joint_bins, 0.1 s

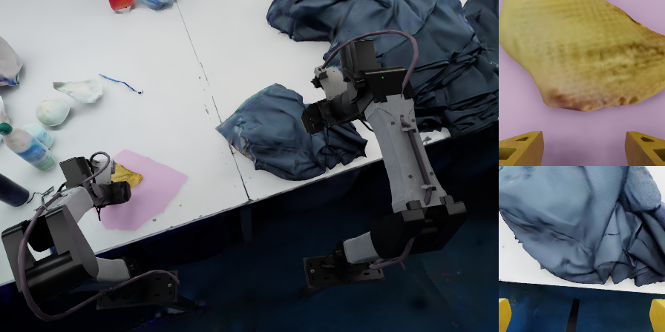R joints 3 84 94 -75 -6 -14, 324 -243 281, 42 14 -90, 32 -95 0, 82. L joints 22 82 34 -16 10 16, 286 364 37, 46 1 -89, 5 -100 2, 47. Camera -117 -21 890, 47 -3 -88, -9 -100 -1

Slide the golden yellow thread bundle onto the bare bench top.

134 134 131 131 127 124 222 127 133 130 131 128 127 127
